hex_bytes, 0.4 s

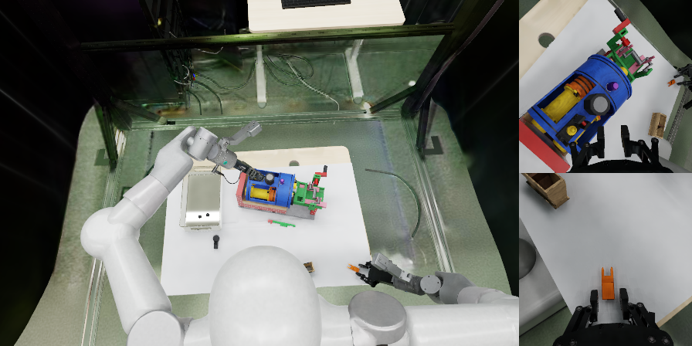R 354 1201 175, -63 71 33, 46 0 89, 26. L -22 969 459, 63 78 -1, 55 -45 -70, 21. Camera 1229, -2 90 43, 100 2 0

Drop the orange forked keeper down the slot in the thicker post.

80580589A8008008009E7800800800800800800B86
